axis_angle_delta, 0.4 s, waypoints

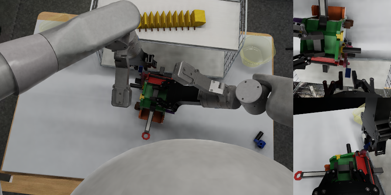R 407 40 131, 11 87 -49, 99 -12 1, 24. L 482 93 133, 10 -17 -98, 2 99 -17, 20. Camera 96 34 1021, 32 4 -95, 11 -99 0

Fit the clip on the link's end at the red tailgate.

right gripper: 1.0
left position: -0.1 0.1 0.7; rotation: 0.97 0.10 -0.24 0.1; gripper: 1.9
